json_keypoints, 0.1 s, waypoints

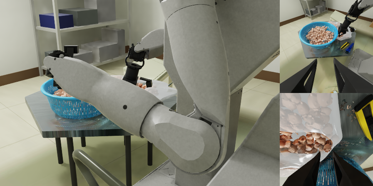R 461 -58 59, 20 14 -97, -58 81 -1, 35. L 358 290 240, 55 -65 -53, -76 -65 0, 46. Camera -439 855 571, 62 -69 -36, -75 -66 -1
{"right": {"points": [437.1, -74.1, 175.7, 477.4, -80.0, 59.5, 445.4, -35.1, 59.2]}, "left": {"points": [292.5, 367.5, 303.5, 333.2, 268.1, 240.5, 383.6, 311.0, 240.2]}}

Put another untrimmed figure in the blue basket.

{"right": {"points": [434.9, -72.3, 166.0, 474.9, -78.1, 49.5, 442.3, -32.3, 49.6]}, "left": {"points": [292.8, 367.6, 303.6, 332.7, 267.9, 240.5, 384.1, 311.3, 240.2]}}
